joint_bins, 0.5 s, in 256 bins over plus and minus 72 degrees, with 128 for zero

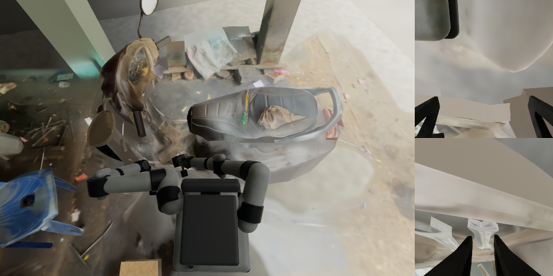R joints -22 -27 -89 -26 -102 -6 -32, 385 227 -404, 47 25 -85, -36 93 8, 22. L joints 17 106 -18 -133 -74 -34 -28, 201 330 -316, -2 0 -100, -5 100 0, 89. Camera -177 -9 975, 47 3 -88, 2 -100 -2

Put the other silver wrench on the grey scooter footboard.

128 128 128 129 128 128 128 0 128 128 128 128 128 128 128 253
